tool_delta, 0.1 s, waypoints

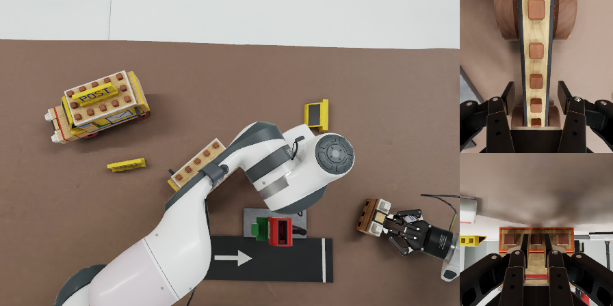R 450 854 -62, -79 50 36, -41 0 -91, 20. L 197 825 77, 3 100 1, 35 -2 94, 58. Camera 878, 2 99 15, 100 -2 0

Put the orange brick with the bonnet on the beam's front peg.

R500501500500499500499 L499500500500500499501
